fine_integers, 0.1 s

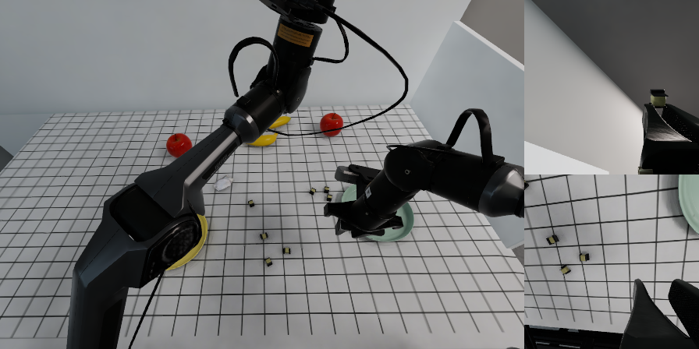R 248 -130 121, 8 21 -98, -10 -97 -21, 30. L 375 -48 601, 8 -25 97, -77 -64 -10, 12. Camera 28 33 583, 63 2 -78, 0 -100 -3
24767,-12957,12106,-29255,1523,-969,2967,37502,-4800,60063,2219,-2457,22600,1206

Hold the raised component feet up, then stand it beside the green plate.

21554,-12276,10480,-28837,-6993,-1697,3016,34531,-1610,64338,672,-324,21710,0
